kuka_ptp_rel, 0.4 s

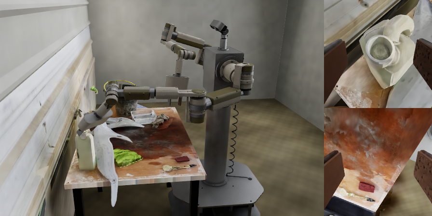R joints 18 99 -95 -82 -81 -7, 308 87 242, 13 12 -98, -92 -37 -16, 67. L joints 0 55 -41 -124 57 50, 801 410 229, 50 -53 -69, -72 -69 1, 65. Camera 565 1775 835, -10 -93 -34, -99 11 0

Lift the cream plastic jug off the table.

R: PTP_REL {A1 0.02, A2 0.00, A3 0.25, A4 0.37, A5 -0.10, A6 -47.01}
R: GRIP(67.4)
L: PTP_REL {A1 0.81, A2 2.10, A3 2.48, A4 -0.34, A5 -0.49, A6 0.79}
L: GRIP(65.2)
